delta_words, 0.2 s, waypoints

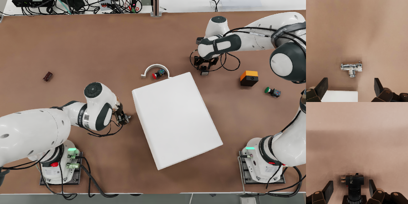R 302 1023 606, 1 99 -16, 100 -1 2, 69. L -179 956 283, 14 99 3, -37 3 93, 85. Camera 1040, -2 94 35, 100 2 0

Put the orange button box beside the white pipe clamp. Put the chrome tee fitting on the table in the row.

R right 1 up 27 near 1 tipaway 0 L up 1 near 9 tipaway 1 ccw 4 tipleft 1 open 1
